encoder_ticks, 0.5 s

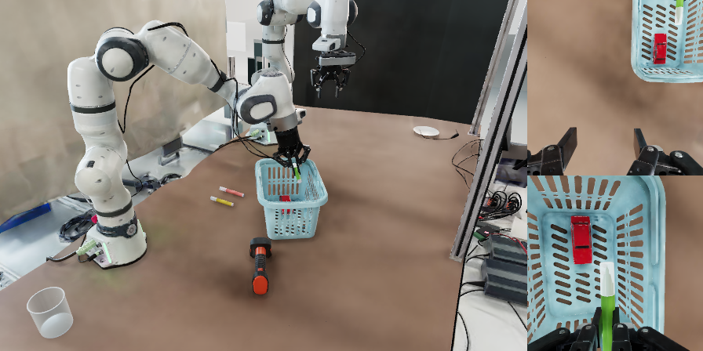R joints 36 4 9 -125 -6 144 -74, 431 -100 228, 21 15 -97, 80 54 26, 14. L joints -20 0 -21 -97 1 97 15, 427 169 422, 0 0 -100, -82 -57 0, 63. Camera 882 -1126 857, -43 75 -50, 87 49 0
2454,2092,2154,622,1984,3681,1201,14,1817,2044,1808,939,2055,3148,2223,63

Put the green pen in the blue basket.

2447,2163,2153,594,1950,3778,1221,0,1817,2044,1808,939,2055,3148,2223,62
